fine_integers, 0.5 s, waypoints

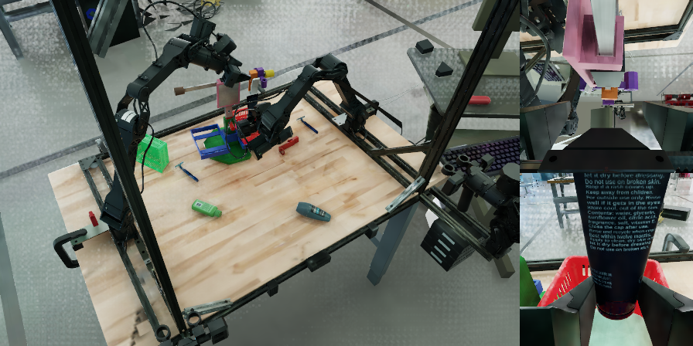R 163 -102 123, 97 -4 -22, -5 -100 -4, 28. L 169 -73 317, -17 -84 -52, 98 -20 0, 79. Camera -791 462 1036, 57 -36 -74, -53 -85 0
16324,-10247,12294,-24516,1063,-19603,2765,16949,-7331,31718,17764,14576,-10045,7937

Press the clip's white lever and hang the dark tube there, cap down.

16345,-10254,12303,-24518,1068,-19605,0,16565,-9308,30463,17774,14586,-10061,7980
